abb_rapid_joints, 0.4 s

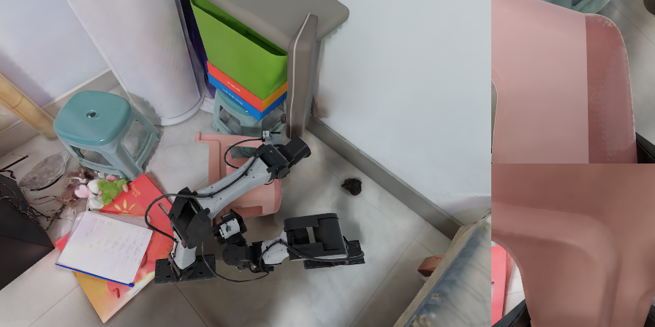R joints 90 111 38 54 66 15, 156 115 220, 92 37 -13, 38 -92 4, 58. L joints -57 109 101 -63 -28 -51, 298 -62 301, 55 0 -83, -3 -100 -2, 65. Camera -105 41 1089, 45 -3 -89, -9 -100 -2
T_ROB_R: MoveAbsJ [89.7,110.5,37.6,54.3,66.4,15.0], vmax, fine, tool0;
T_ROB_R: g_MoveTo 58.4;
T_ROB_L: MoveAbsJ [-57.4,109.2,101.4,-62.8,-27.8,-50.5], vmax, fine, tool0;
T_ROB_L: g_MoveTo 65.3;

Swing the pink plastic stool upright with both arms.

T_ROB_R: MoveAbsJ [87.5,109.3,41.1,53.1,62.3,-0.1], vmax, fine, tool0;
T_ROB_R: g_MoveTo 17.5;
T_ROB_L: MoveAbsJ [-51.5,95.2,93.8,-56.8,-25.6,-48.4], vmax, fine, tool0;
T_ROB_L: g_MoveTo 24.2;
